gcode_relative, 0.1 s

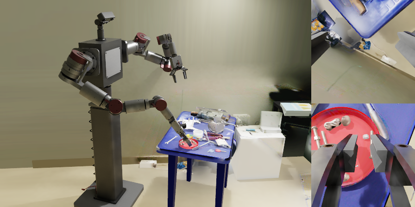R 580 -91 33, 51 26 -82, 44 -90 -1, 17. L 369 462 265, 28 0 -96, -64 -75 -19, 82. Camera 940 -1676 883, -32 88 -34, 94 34 0

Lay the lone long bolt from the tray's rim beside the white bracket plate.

T1 G91 G1 X-0.5 Y1.2 Z-2.9 A0.0 B0.0 C0.0 S13.8
